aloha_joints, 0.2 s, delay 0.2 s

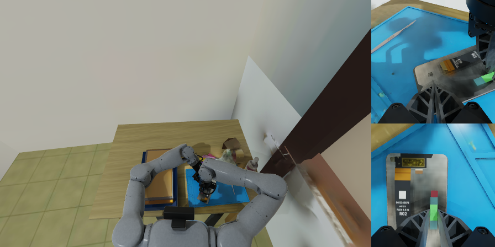R joints 11 -40 -20 -119 8 1 75, 292 -120 17, -11 6 -99, 42 91 1, 8. L joints 15 -79 0 -64 -36 -5 -70, 359 -152 14, -43 -61 -66, -73 67 -14, 0. Camera -62 -45 1061, 66 5 -75, 4 -100 -3
[0.254, -1.376, 0.003, -1.115, -0.623, -0.088, -1.224, 0.00, 0.184, -0.693, -0.355, -2.081, 0.133, 0.012, 1.316, 0.09]

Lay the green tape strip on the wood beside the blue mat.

[0.256, -1.375, 0.008, -1.115, -0.619, -0.083, -1.223, 0.00, 0.205, -0.688, -0.345, -2.087, 0.156, 0.011, 1.346, 0.04]
